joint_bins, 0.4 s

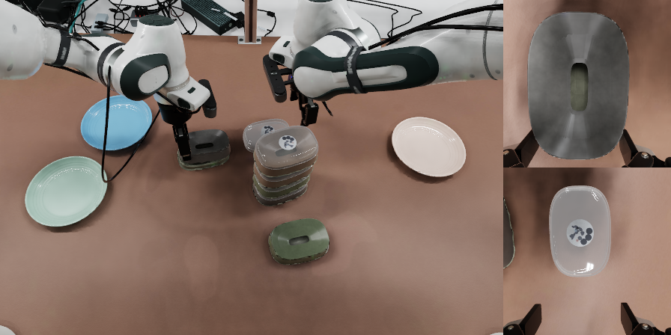R joints 20 43 18 -86 -17 128 -62, 599 -128 86, 4 -1 -100, 97 26 3, 88. L joints -13 42 -22 -100 10 128 37, 514 179 28, -21 -4 -98, -94 -27 21, 88. Camera 0 0 802, 51 0 -86, 1 -100 1

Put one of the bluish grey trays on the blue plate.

128 128 128 128 128 128 128 255 129 121 127 124 127 126 127 202
